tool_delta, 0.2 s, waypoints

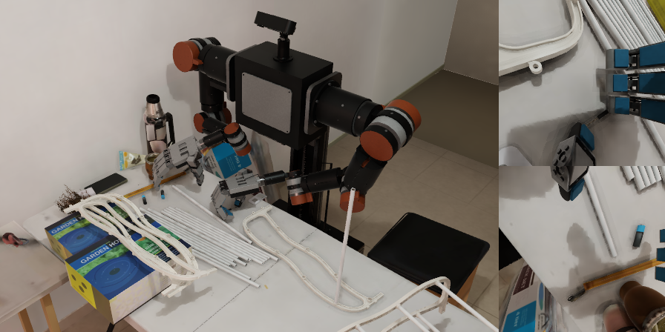R -254 1306 1807, 26 94 23, 91 -16 -38, 142, tips -101 -35 149, -166 -203 125, -134 -218 125, -104 -235 124. L -70 1363 1694, 3 99 -14, -73 -7 -68, 31, tips -100 65 136, -98 114 135, -67 121 128, -39 132 120. Camera 1380, 0 56 83, 100 0 0

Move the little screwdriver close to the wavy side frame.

R500500500500500500501t500499500i500500500m500500500r500500500 L501500493500500500499t500500500
